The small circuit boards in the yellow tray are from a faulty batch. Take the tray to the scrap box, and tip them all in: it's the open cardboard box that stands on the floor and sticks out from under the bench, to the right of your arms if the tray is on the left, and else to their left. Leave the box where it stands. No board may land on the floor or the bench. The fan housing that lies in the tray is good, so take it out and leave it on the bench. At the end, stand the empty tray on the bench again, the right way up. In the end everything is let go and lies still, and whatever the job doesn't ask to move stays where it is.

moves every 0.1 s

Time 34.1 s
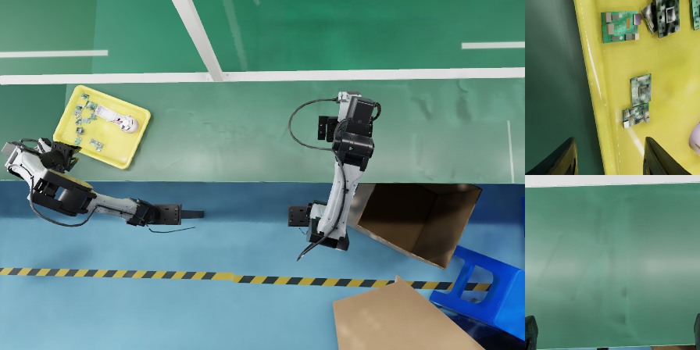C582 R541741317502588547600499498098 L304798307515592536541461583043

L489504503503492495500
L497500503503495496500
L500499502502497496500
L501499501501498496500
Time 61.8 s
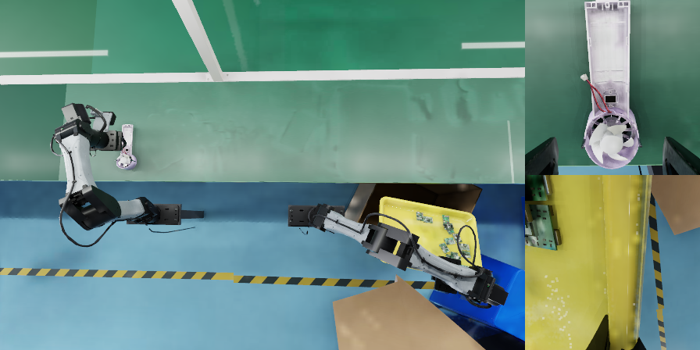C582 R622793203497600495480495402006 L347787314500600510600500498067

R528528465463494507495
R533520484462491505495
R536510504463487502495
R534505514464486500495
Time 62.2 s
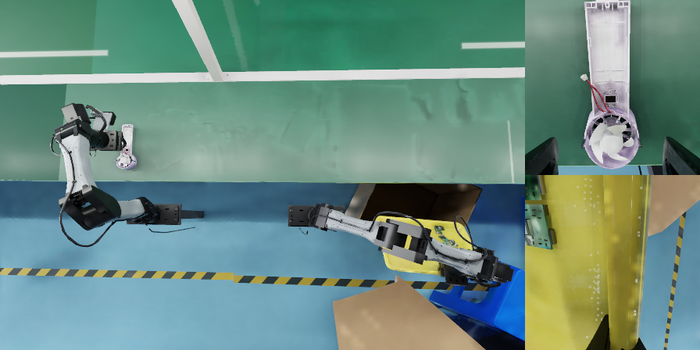C582 R633801202495593464495463407006 L347787314500600510600500498067

R530504520466485499495
R527504521466484499495
R526501522466484497495
R527497524466483494495
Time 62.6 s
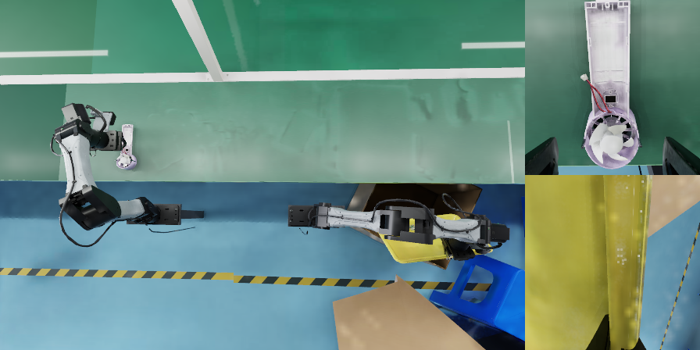C582 R642806215506581442513441420006 L347787314500600510600500498067

R526492526466483490495
R525487527466483487495
R521477526466483483495
R519464525466484479495
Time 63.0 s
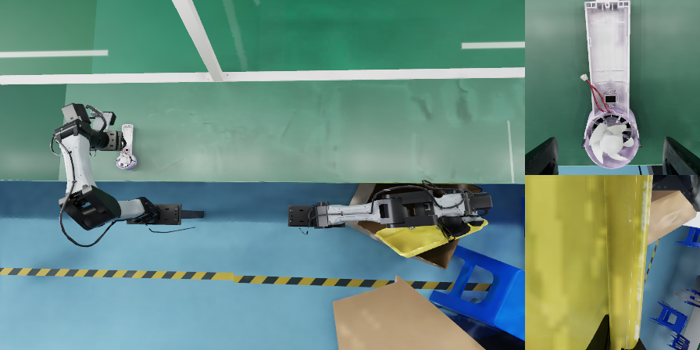C582 R646813228525565429528425441006 L347787314500600510600500498067

R514449521468486475495
R513432519471489471495
R510419516474492468495
R506415515477495467495
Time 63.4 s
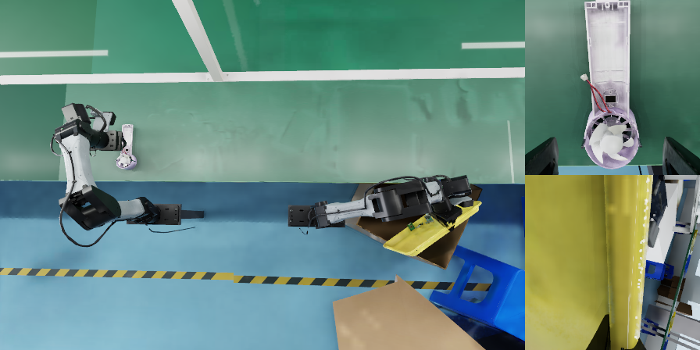C582 R647809238549546425529411464006 L347787314500600510600500498067

R499418513480497467495
R492423511482499469495
R487427508484501470495
R483427507487503470495
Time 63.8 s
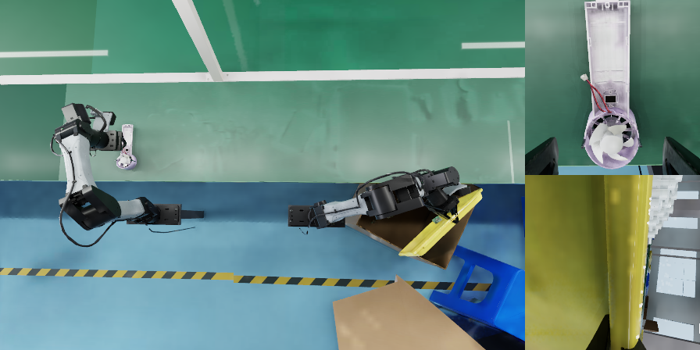C582 R646798245565525428518403483006 L347787314500600510600500498067

R480428504490505471495
R478430502494506472495
R480438498498508475495
R482448494500508478495
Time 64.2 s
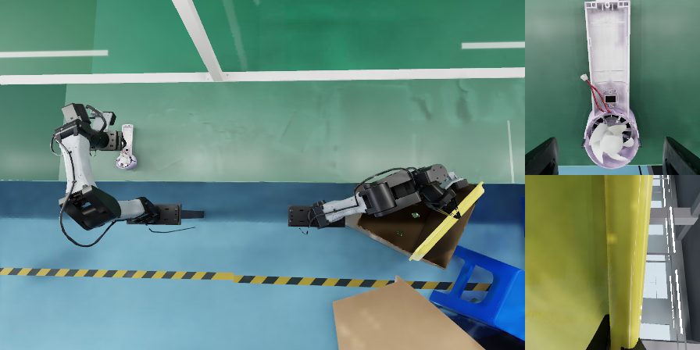C582 R643788248570508429505400494006 L347787314500600510600500498067

R486459492502508482495
R487467492503508485495
R488473493504507488495
R489476493504506489495
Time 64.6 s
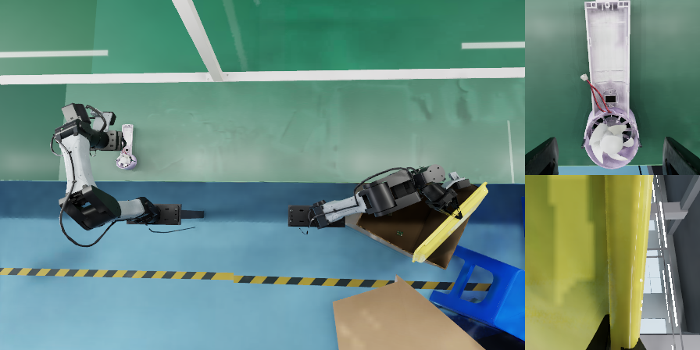C582 R643785248569504427501400495006 L347787314500600510600500498067

R489477494504506489495
R489477494504506489495
R489477494504506489495
R490477494505505489495
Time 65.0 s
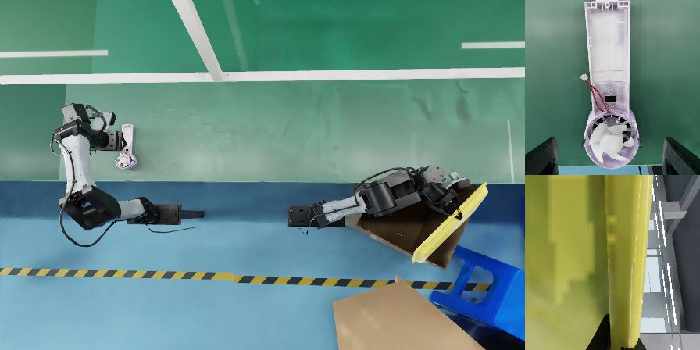C582 R643785248568503427501400496006 L347787314500600510600500498067

R490478494505505489495
R490478495505505489495
R490478495505505489495
R490478495505505489495
R490478495505505489495
R490478495505505489495
R491480495504505490495
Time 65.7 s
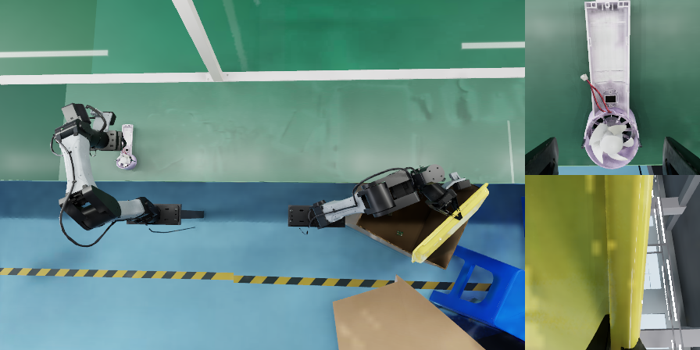C582 R641782247567502425497400495006 L347787314500600510600500498067

R494484496504503491495
R497491498503502494495
R498497499501501497495
R499498500
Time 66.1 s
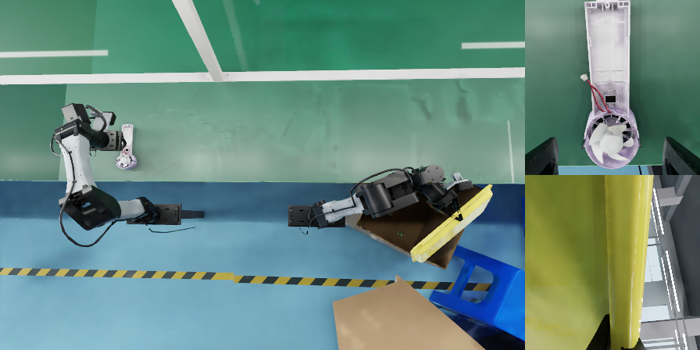C582 R640779246565500424492401493006 L347787314500600510600500498067

hold
hold
hold
hold
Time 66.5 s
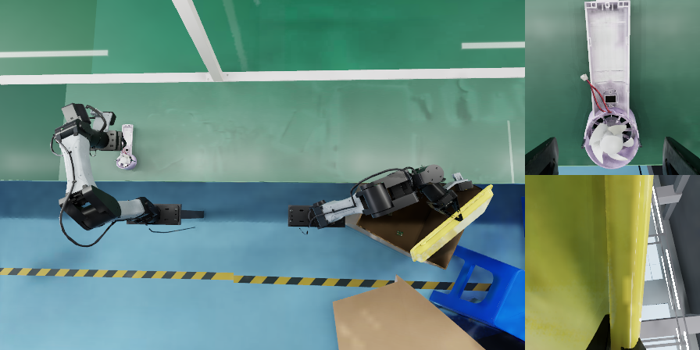C582 R640779246564500423491401493006 L347787314500600510600500498067

hold
hold
hold
R501502500
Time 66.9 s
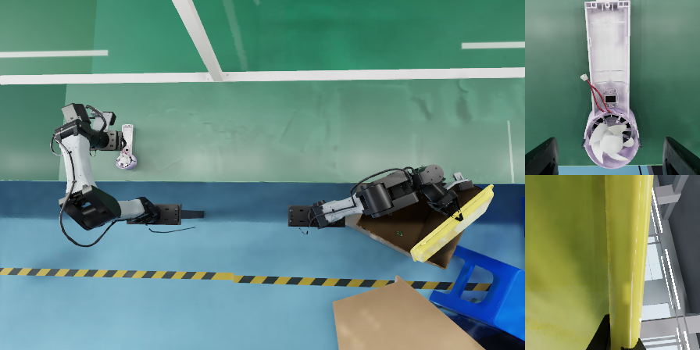C582 R640778246564499423490401492006 L347787314500600510600500498067

R501502500
R501502500
R504500497501499502495
R507498494502499503495
R511494485505499505495
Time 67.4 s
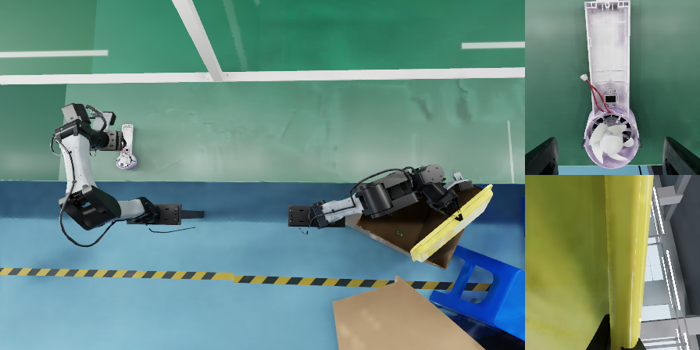C582 R640779246565501424492401492006 L347787314500600510600500498067

R516487478508498506495
R516481468513500508495
R514480464517500510495
R507483465521500513495
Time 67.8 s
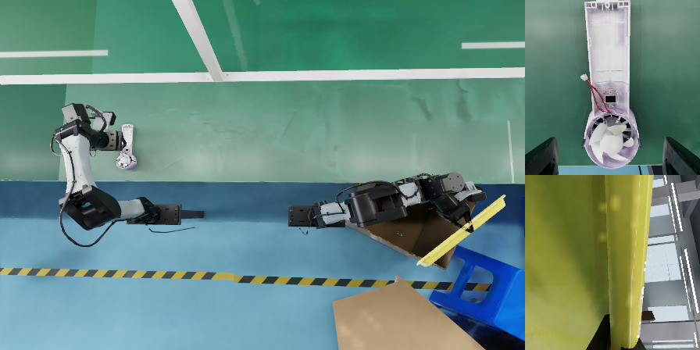C582 R644771236564513425496402480006 L347787314500600510600500498067

R499488467524500517495
R489491471528501520495
R479491475532502522495
R466490483536503523495
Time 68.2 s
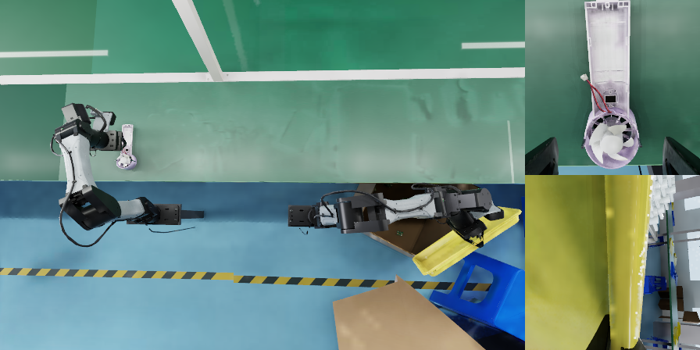C582 R645762227561540431507411455006 L347787314500600510600500498067

R455489489539504524495
R444494504540504528495
R437500516541504531495
R433511534541502534495
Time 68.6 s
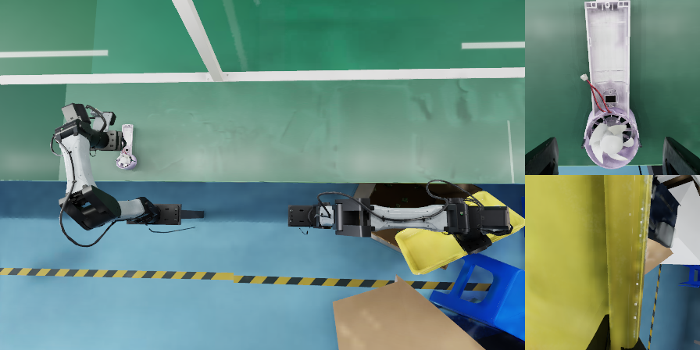C582 R635754226551571451519436426006 L347787314500600510600500498067

R431522546541501537495
R434537561541501539495
R438545572541502541495
R443551583540504539495
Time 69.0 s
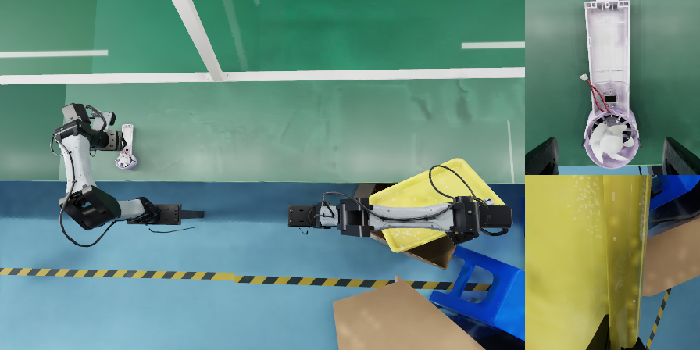C582 R622759242529594482533473410006 L347787314500600510600500498067

R447551591540506536495
R450551591536508533495
R451555589533508533495
R454557586530508530495
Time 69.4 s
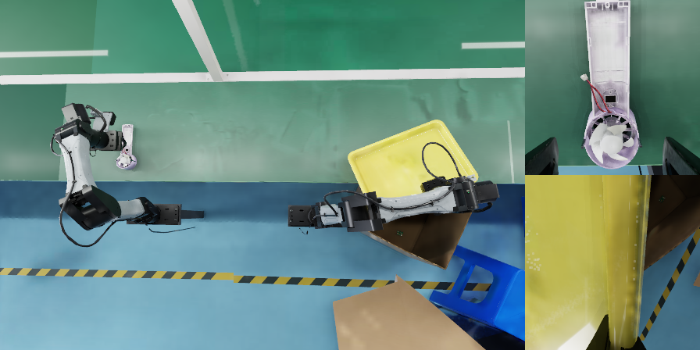C582 R612775269507599512534509407006 L347787314500600510600500498067

R459557585528508526495
R462558580525508522495
R466559577523507518495
R471560563518507515495
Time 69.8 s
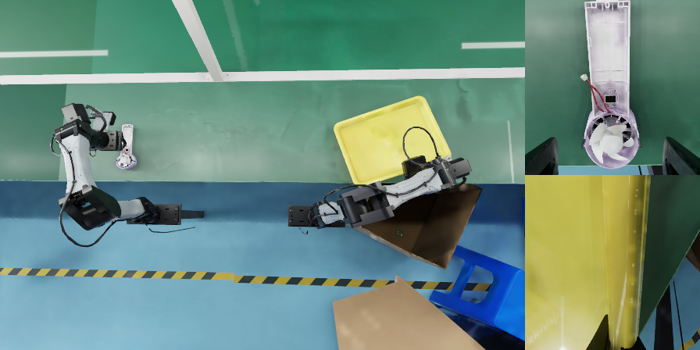C582 R602794292495595530530530410006 L347787314500600510600500498067

R475559550513507512495
R482545534510506510495
R485533524508506509495
R487522517507505509495
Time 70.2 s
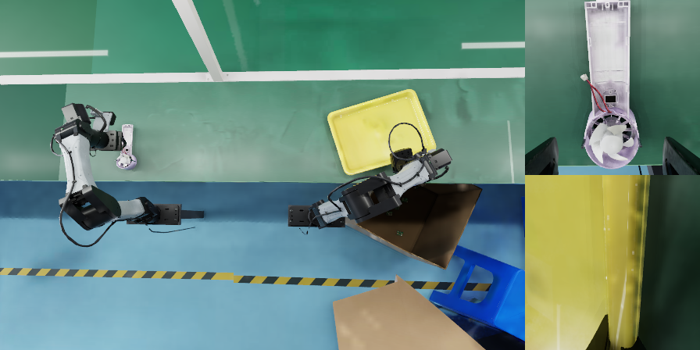C582 R599808301493593537526537411006 L347787314500600510600500498067

R487521513504504508495
R487520509502503508495
R487519505500502508495
R487516502499502508536
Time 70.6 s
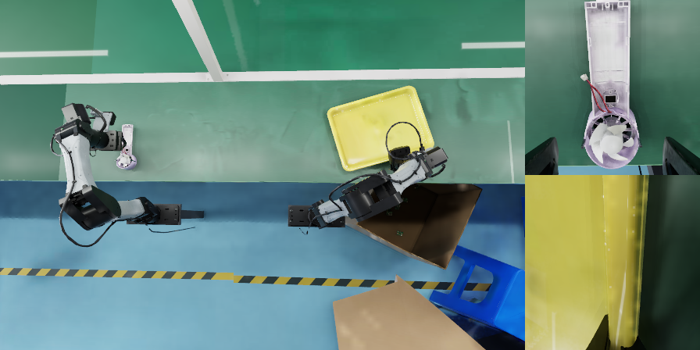C582 R598810304495591541525541412011 L347787314500600510600500498067

R488514499499502508536
R486513497498501509525
R482515493496501512500
R479515491496501513500
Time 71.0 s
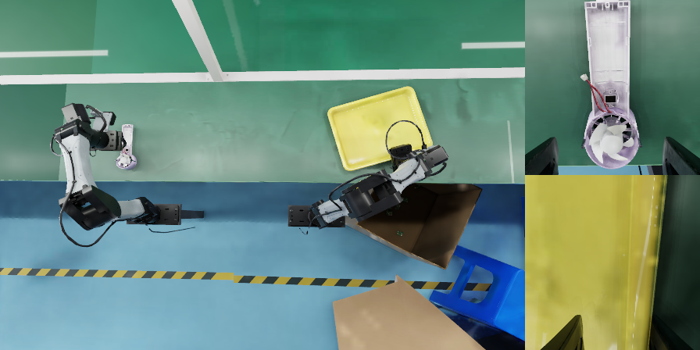C582 R600810306498590543526542413041 L347787314500600510600500498067

R479515491496501513500
R479515491495501513500
R479509488495501513500
R479503486495501513500
R481488480495501513500
R484471475496501512500
R487461474497500511500
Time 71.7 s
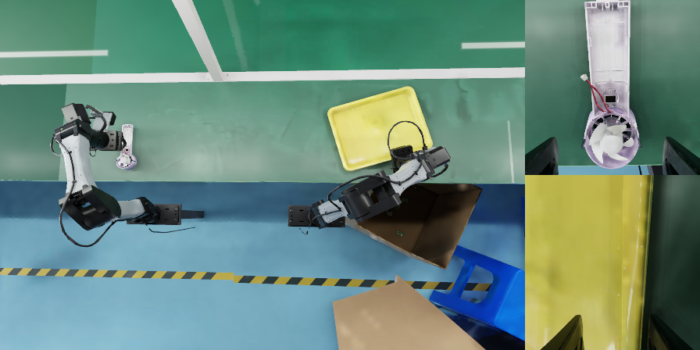C582 R600806304497591542525541412041 L347787314500600510600500498067

R487459475497500510500
R481475480497499512500
R475491484496499514500
R474501486496499515500
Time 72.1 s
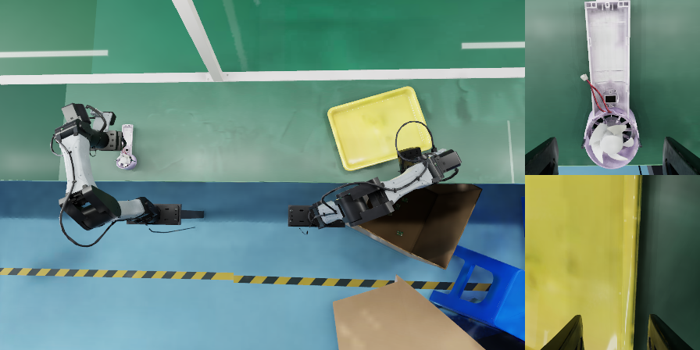C582 R602796301498591542525541412041 L347787314500600510600500498067

R477502489497499513500
R480501490498500512500
R482501491498500511500
R483501492498500511500
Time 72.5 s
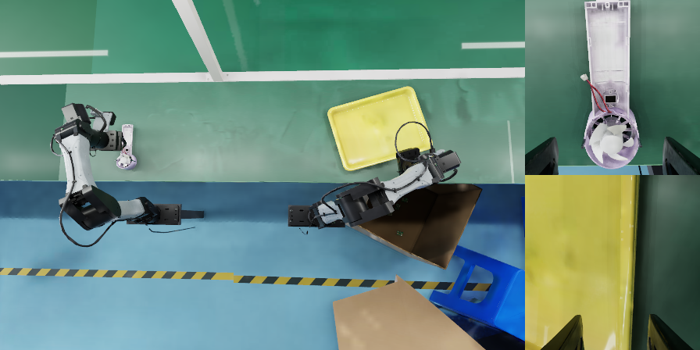C582 R601797300496591541525541412041 L347787314500600510600500498067

R483501492498500511500
R483501492498500511500
R483501492498501511500
R484501492498501510500
R484500493498501510500
R484501493498501510500
R484501492498501510500
R484501492498501510500
R484501493498501510500
R484501493498501510500
R484501493498501510500
R484501492498501510500
R484501492498501510500
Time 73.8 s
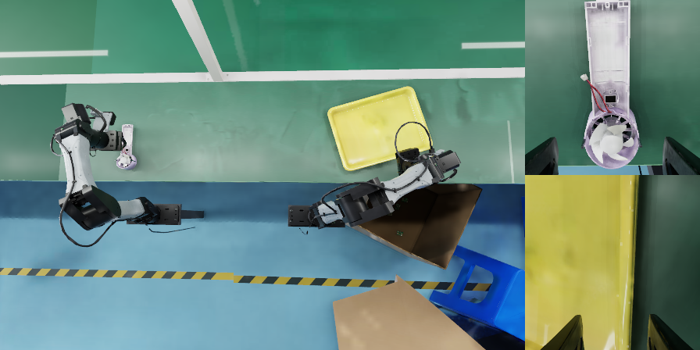C582 R600797300496591541525540412041 L347787314500600510600500498067

R485500493499501510500
R486500493499500510500
R486500494499500509500
R486501494498500509500
